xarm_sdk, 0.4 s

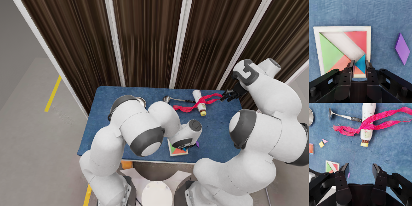R 505 -385 269, 0 35 -94, 28 -90 -33, 50. L 264 -158 30, 0 0 -100, 19 -98 0, 21. Camera -127 35 1111, 56 2 -83, 7 -100 2
right.set_servo_cartesian([504.5, -385.0, 269.5, -160.4, -5.4, 15.4])
right.set_gripper_position(504)
left.set_servo_cartesian([263.8, -158.0, 29.6, -179.8, 0.2, 11.0])
left.set_gripper_position(215)

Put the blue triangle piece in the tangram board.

right.set_servo_cartesian([504.6, -385.0, 269.4, -160.3, -5.3, 15.4])
left.set_servo_cartesian([263.0, -162.3, 28.9, -179.9, 0.0, 11.0])
left.set_gripper_position(1)
